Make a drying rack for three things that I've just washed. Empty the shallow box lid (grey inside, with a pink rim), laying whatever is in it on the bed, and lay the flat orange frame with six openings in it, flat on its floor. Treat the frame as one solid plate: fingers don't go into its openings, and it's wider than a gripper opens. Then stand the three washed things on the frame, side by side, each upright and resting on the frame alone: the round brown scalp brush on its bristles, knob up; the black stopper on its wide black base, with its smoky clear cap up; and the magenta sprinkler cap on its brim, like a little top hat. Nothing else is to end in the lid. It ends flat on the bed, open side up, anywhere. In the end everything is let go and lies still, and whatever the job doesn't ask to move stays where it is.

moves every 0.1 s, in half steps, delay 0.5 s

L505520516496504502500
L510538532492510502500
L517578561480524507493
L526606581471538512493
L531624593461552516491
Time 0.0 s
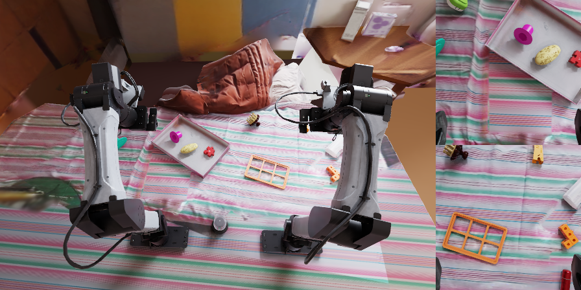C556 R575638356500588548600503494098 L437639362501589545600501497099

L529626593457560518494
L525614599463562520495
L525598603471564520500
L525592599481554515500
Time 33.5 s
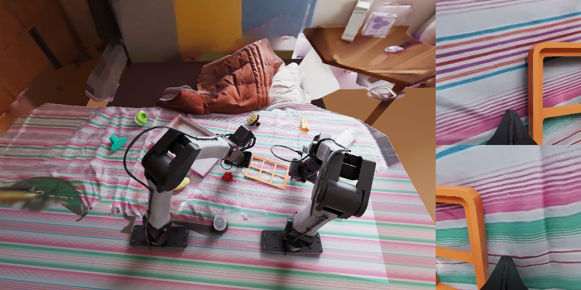C556 R572711347475596510590527464000 L526712365535591523590475463000

R474458505502500508500 L528458495494502492500
R466410510504500508500 L520410499496504492500
R465362526510500505500 L518360507499504488500
R431374558518504501500 L482356537505506482500
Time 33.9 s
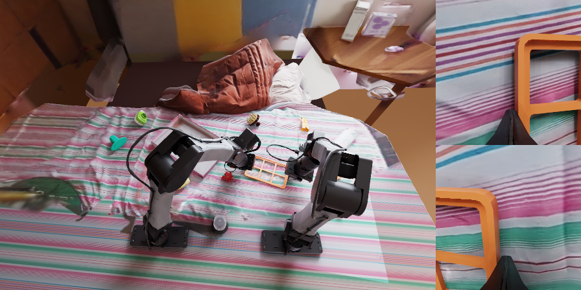C556 R570712348478597509590523463000 L528712364532591525591478464000

R392412572518508501500 L447370565511510475500
R353454562508514508500 L416406576511516475500
R347470554503522510500 L409434563507524478500
R347476562503528510500 L402454547503530482500
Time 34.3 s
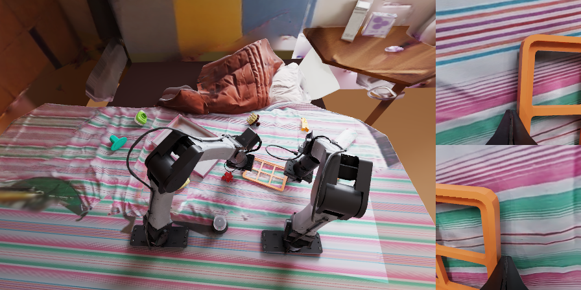C556 R567707344476597503589523462000 L525711361525595520592483466000

R349478562502530508500 L398466539499534486500
R357480557500534504500 L386470548501532488500
R361480557500534502500 L385468558507532490500
R363480561502534500500 L389464568511534487500
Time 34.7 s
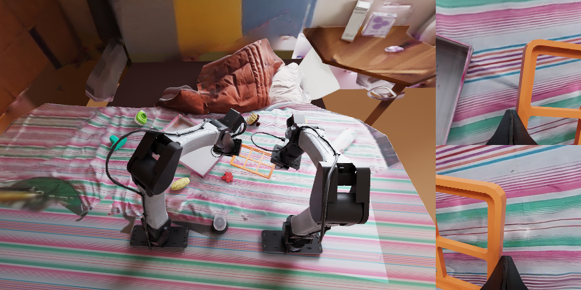C556 R551695352478597508591523466000 L511698372526593524593482469000

R363482563504532498500 L390466576513534489500
R361482565506530498500 L386472574511532489500
R361484563506530498500 L386474576514530491500
R375508556504528498500 L394496574514528491500
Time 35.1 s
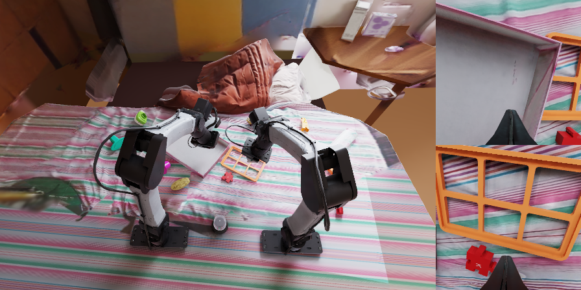C556 R528695359474596509588527461000 L493697378530594517590478463000

R385532552504524498500 L399520569516524491500
R430562534502520496500 L438550547512520491500
R463576522504514496500 L471566530510516491500
R489556515506512496500 L499548520510512491500
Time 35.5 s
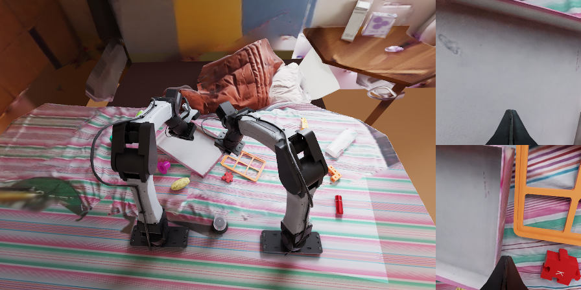C556 R501694369474596510584527452000 L468696388533593513586475455000

R502544502504508494500 L508536502503508490500
R504528498502506492500 L508518496501506490500
R504514498502504492500 L508506498502504492500
R502508500502504494500 L506498500502502492500
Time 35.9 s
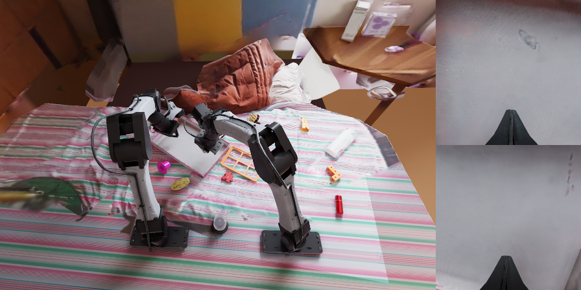C556 R483702376475596512579528446000 L452703397535593513582477448000

R500506500502504494500 L506496500502502492500
R510506491502504494500 L496496508500502492500
R519506485502504494500 L487496515500502492500
R527498479 L475488523502502492500
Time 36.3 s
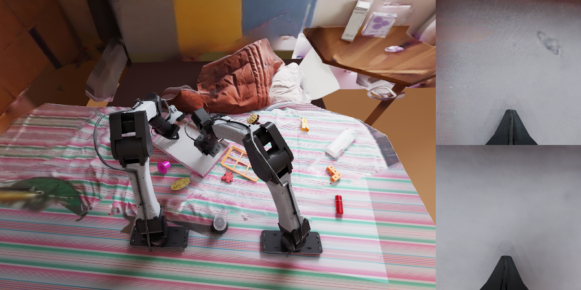C556 R483708377475596514578528444000 L452709399535592514580478445000

R533486476 L466480532504500496500
R531460478 L469456530506500498500
R519436487 L481432523508500498500
R508408498506502500500 L489410523510502497500
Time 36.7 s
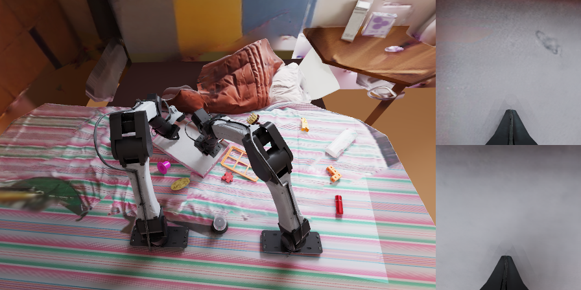C556 R483709377476596514578528444000 L452710398536592513580476444000

R497382514512502503500 L491398522512500499500
R489392525516502507500 L491412526516500499500
R487414527518502509500 L491432524516500499500
R495444516514502505500 L493444518514500499500
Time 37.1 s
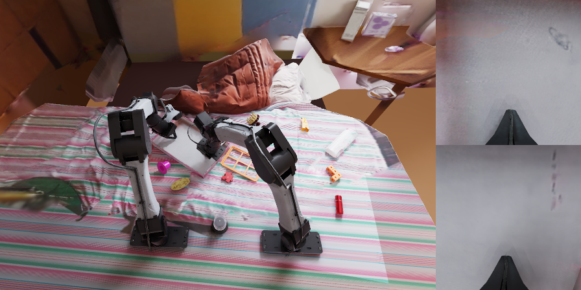C556 R487710372478597511578525443000 L449708399538592510579473445000

R497456512510500503500 L493446518516500499500
R499456512510502503500 L491448520516498499500
R497456512510500503500 L493450518514498499500
R495458512510500503500 L493454516514500499500
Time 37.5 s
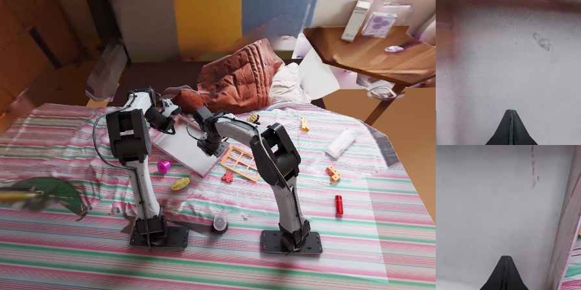C556 R488701371479597510579523443000 L449702400538592508579472445000

R497468510510500503500 L497466510510500497500
R498484506 L500486504
hold
R502506500 L502504500
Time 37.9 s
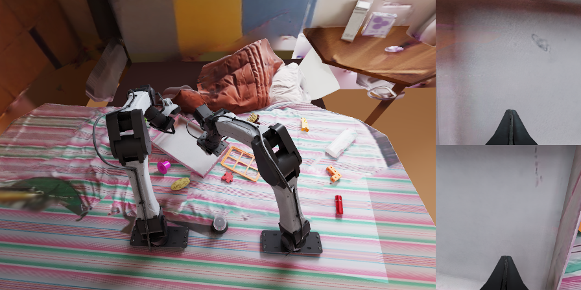C556 R488700372479597511579524443000 L448700400538592509579473445000

R500506498 L500504500
R500506498 L500504500
R500506498 L500504500
R500506500 L500504500
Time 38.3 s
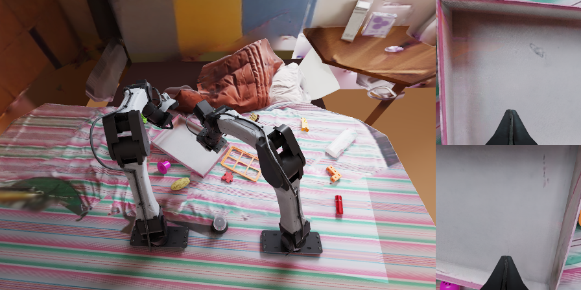C556 R487694373477596515578527444000 L448694402539591514579475444000

R500506498 L500504500
R500506498 L500504500
R502506500 L500504500
R502506500 L500504500
R502506498 L500506498
R500506498 L500506498
R502506498 L500506498
R502506498 L500506498
R502506498 L500506498
R502506496 L500506498
R525506489 L498520502
R549506481 L498536504
R596496465500496502500 L496560506
R628476461504494506500 L494584502492500500500
R646470454506490508500 L484588503488500499500
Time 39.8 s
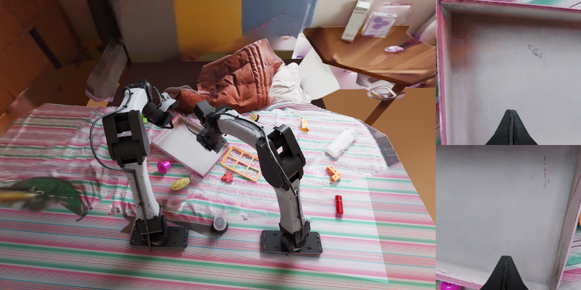C556 R487694373477596516578528444000 L448694402539591515579475443000

R644474453509484510500 L472580507488500499500
R639484447506482508500 L455552522494500500500
R637490447504480508500 L446522541
R632494449504480508500 L442502547
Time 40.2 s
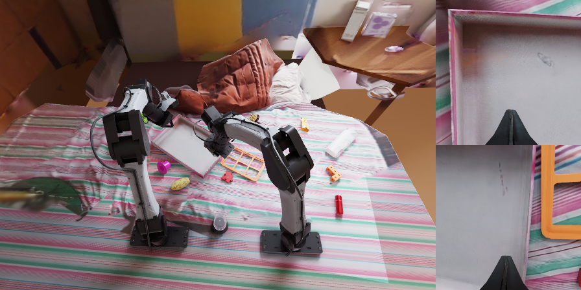C556 R499699368480597513578524443000 L447696406539590519579478442000

R627500445504478506500 L444502547
R578514460502480506500 L456510536
R533526476504480506500 L467516524
R499520490502484506500 L481518511
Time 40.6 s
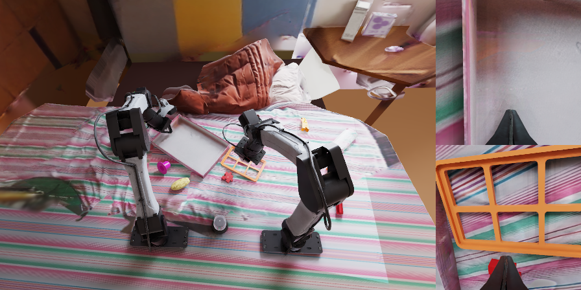C556 R526696361478596515578527444000 L442708407539591513579474445000

R492508494500490506500 L488518505
R494498500500494506500 L500498494
R494498500500496506500 L507478488
R494498500500498506500 L546456468
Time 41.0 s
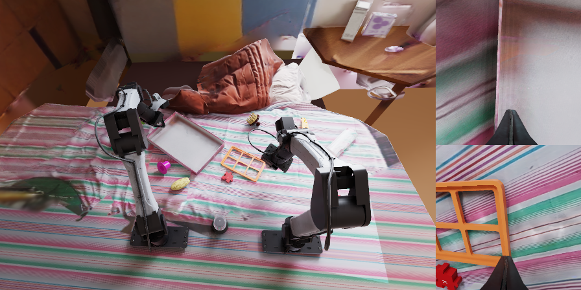C556 R547698354477596516580527446000 L434706414540591515579475445000

R494498500 L584434454
R494500500 L621432438498500504500
L645440434
L648466426494496502500
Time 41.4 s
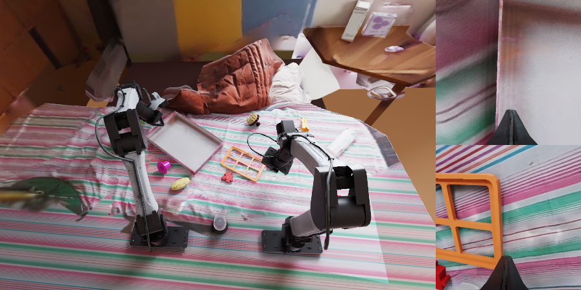C556 R547700353476596515583528451000 L433705415540590515579475444000

L642486419488492503500
L638492419486490503500
L636490421488490505500
L636488421490490505500
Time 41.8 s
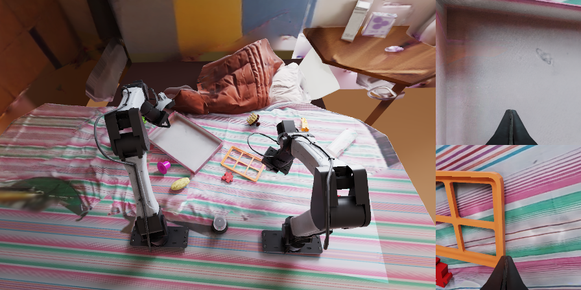C556 R546700353474595515582530452000 L446699408540590514577474442000

L634488421492488504500
L626492423492486504500
L618496428492486506500
L577510448494486506500
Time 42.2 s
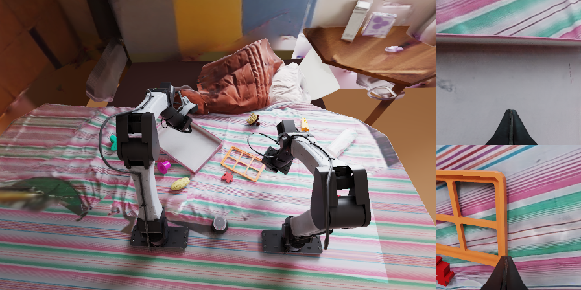C556 R546700353473595515582531452000 L471696396541591510575472440000

L540522466496486506500
L507518482498486506500
L493508488500488506500
L494502492500492506500
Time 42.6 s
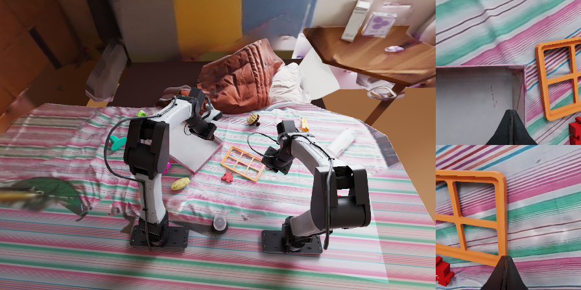C556 R546700353473595515582531452000 L495695385541591506574470440000

L495498490500494506500
L496496492502496506500
L496496492502496506500
L497496490
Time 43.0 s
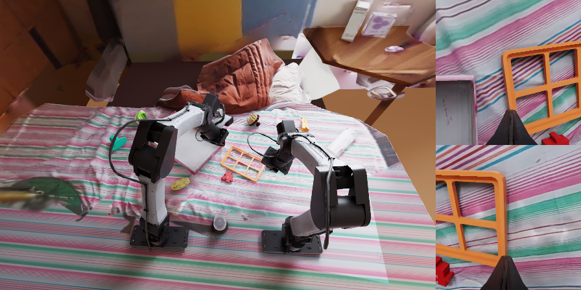C556 R546700353473595515582530452000 L504697380541591506576469443000

L500498494
hold
hold
hold
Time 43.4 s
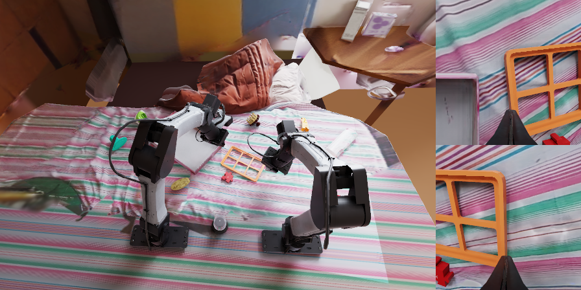C556 R546700353473595515582530452000 L504698380540592506578470445000

hold
hold
R502514504 L500526498
R504526508 L498552498
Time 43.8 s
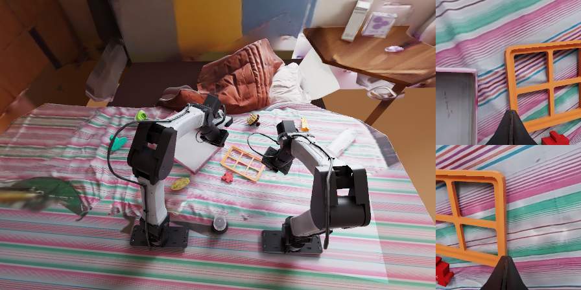C556 R546700353473595515582530452000 L503697379538592507579472446000

R504546502 L496570492
R502558498 L498578492
R500550496 L503572490492500502500
R498538496 L507568484490502503500
R498516500 L505552484490500505500
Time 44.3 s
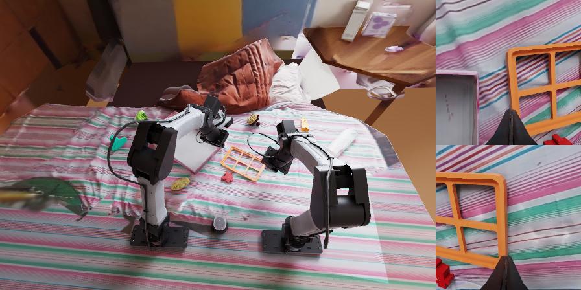C556 R546701353473595516582531452000 L503699380539592509579472445000

R498506500 L501540488490500503500
L500532494492500502500
L498532494492500502500
L496532494490500505500
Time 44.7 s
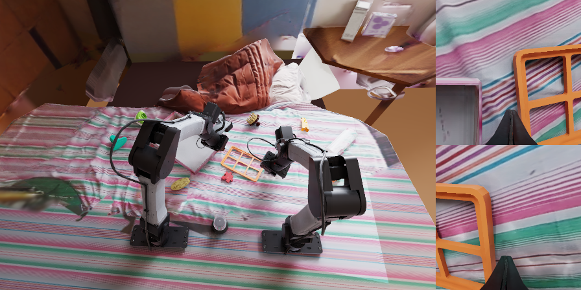C556 R546710354473595515582530451000 L504706380540591512578473444000

L496532492490500505500
L498526494492500502500
L500510498
hold
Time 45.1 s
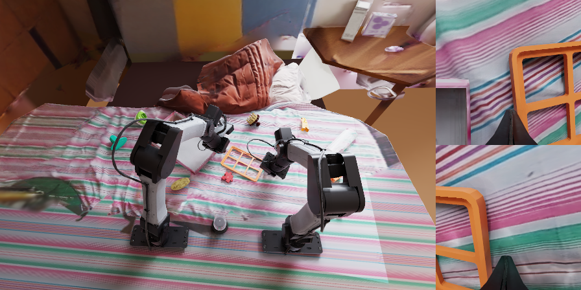C556 R546711354473595515582530451000 L505708379540591511578472444000

hold
hold
hold
L502498504
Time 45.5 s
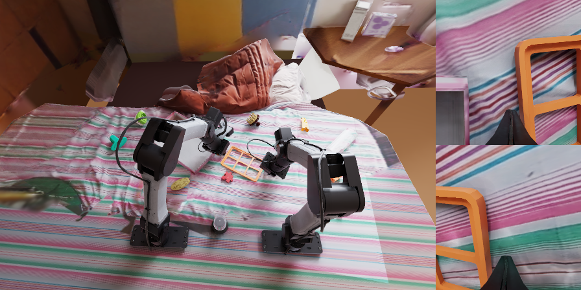C556 R546711354473595515582530451000 L505712378538592508579472445000

L502496504
R486500507 L512496497
R473500511 L520496491
R463500518 L533496484
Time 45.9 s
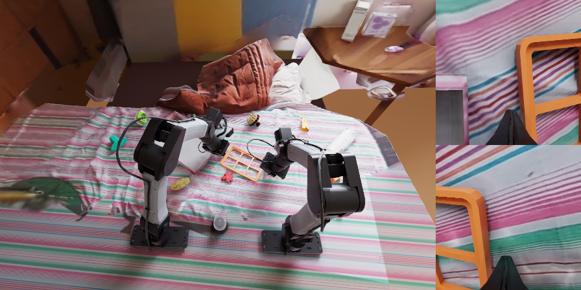C556 R546711354473595515582530451000 L504712378538592507579472445000

R461494526 L545496478
R471492526 L537496482
R473492523 L535496480
R473484523504500508500 L537488478498506492500
R475474525505498510500 L537478480498508492500
R477448527505498510500 L539452484497508490500
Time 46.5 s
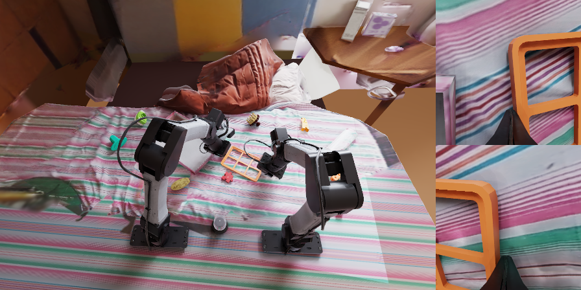C556 R544712354475596514583529452000 L506712377537593507580472446000

R480420531507498510500 L541424488497508490500
R474394539511498511500 L540394498501508486500
R470374544517498511500 L534374504507508484500
R443380553521500513500 L509378514509508482500
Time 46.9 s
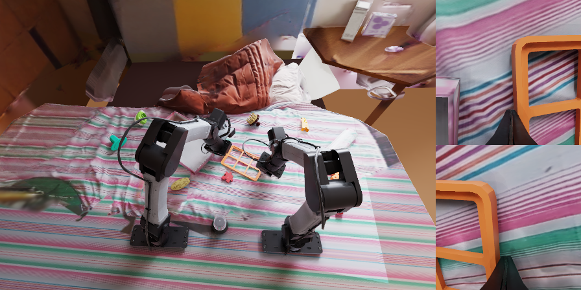C556 R544712355478597513583526450000 L506712378534593510582476448000

R417394560521500513500 L483388523511510481500
R389424560517502515500 L459420528509512482500
R381448552513506515500 L453442528509518482500
R378470546507510516500 L453452524509522480500
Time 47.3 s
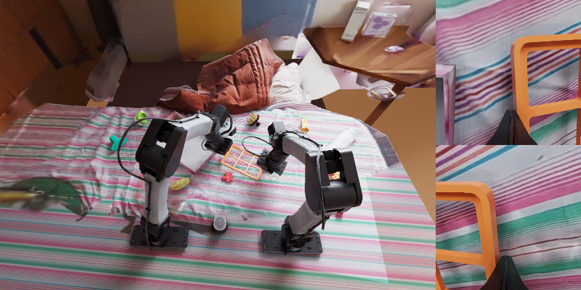C556 R544706353479598506583521448000 L506707376530595504583476449000

R378474548507512514500 L455454526509524480500
R379472552507514514500 L455458530509524480500
R379470554507514514500 L456464532509526480500
R381468554509514514500 L453476530505526482500
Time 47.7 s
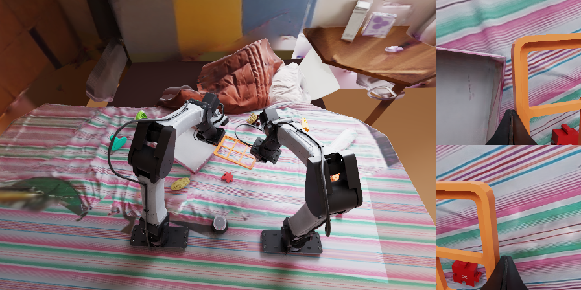C556 R535694360480597512584523451000 L496697381529595506585477452000

R381468554509514514500 L451486529501526482500
R381466554509514514500 L453490528501524482500
R381466556509514512500 L454488532503524482500
R383466554509512512500 L455488530503524482500
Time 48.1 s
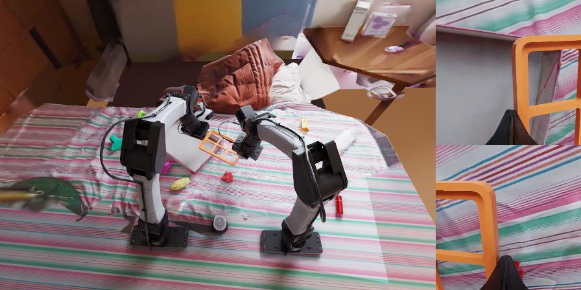C556 R519695364480597511583523449000 L481693387530595508583478449000

R381468554509512512500 L456490532505524482500
R383478552509512512500 L458500532505522482500
R384486550509510512500 L460510532503522484500
R402512543509510512500 L477538523501520484500
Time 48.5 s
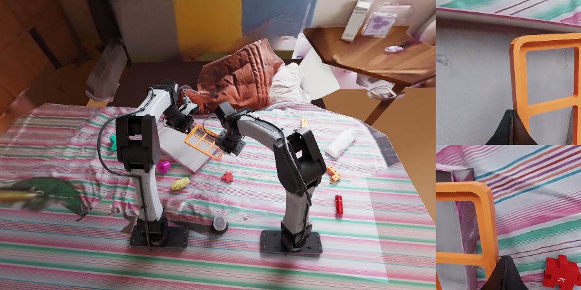C556 R503695370480597512580524446000 L466693394531595506581478445000

R418532536509508512500 L493560516501520484500
R441542529509506512500 L514568505501516482500
R455540524509504512500 L526568497501514482500
R469522518509504510500 L533554484497510482500
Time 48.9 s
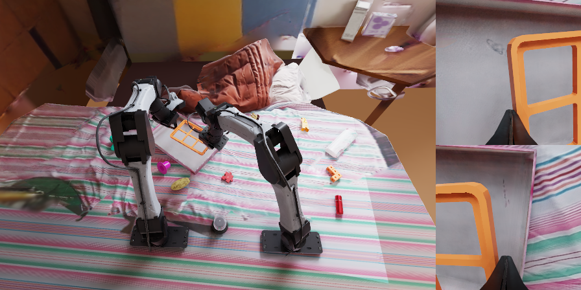C556 R488697377480597513579524443000 L451693401531595506578478442000

R474514509506502508500 L539546474491510482500
R476502507506502508500 L541532474489508483500
R476494507506502508500 L541522474491508482500
R488492499506502508500 L525518485491508482500
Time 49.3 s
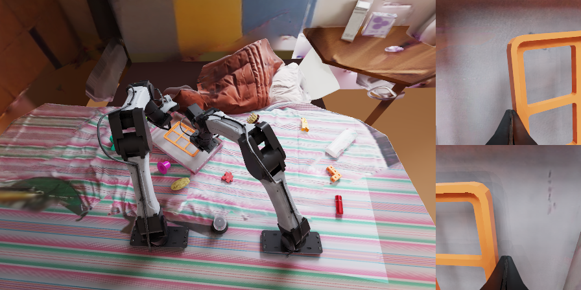C556 R479707380479597514577525441000 L443702406531595507576480438000

R499490490506502508500 L510516497491508484500
R509486482504502506500 L500506506493508484500
R519484475 L495492516497508486500
R517458475 L497458516503508490500
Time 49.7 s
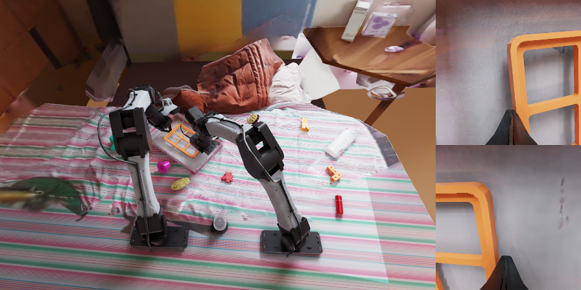C556 R479710381479597515576526441000 L443707407531595508575481437000

R511432481 L497434518510506493500
R504406492 L495420514510504495500
R490380507508502508500 L493414512510502497500
R481390519513502513500 L493436514512502497500
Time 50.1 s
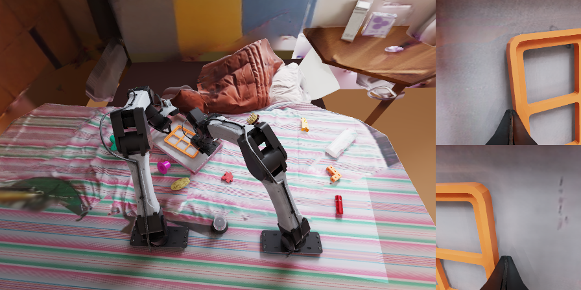C556 R479710380476595518575530441000 L442709406535594501574473438000

R481412519513502513500 L491466512510502497500
R489442511509502510500 L492482506508502498500
R492454506506502508500 L492486506508502500500
R492454504506502508500 L492486506508502500500
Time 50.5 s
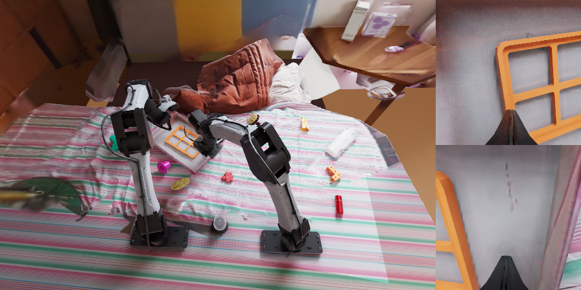C556 R484707375481597512577522440000 L443701406538593499572470437000

R492454504506502508500 L494486504506502498500
R492456506506502508500 L494488502
R492466506506500506500 L496488504
R496482502 L498488504
